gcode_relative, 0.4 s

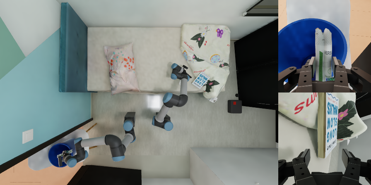R 631 -553 92, -40 -82 -40, -48 -19 86, 56. L -268 927 407, -8 70 -71, 99 11 0, 29. Camera 404 107 1774, 0 0 -100, 1 -100 0

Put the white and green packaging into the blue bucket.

T1 G91 G1 X-0.1 Y0.2 Z-0.3
T2 G91 G1 X-25.9 Y58.7 Z-23.8 A-0.4 B0.0 C0.6 S0.0
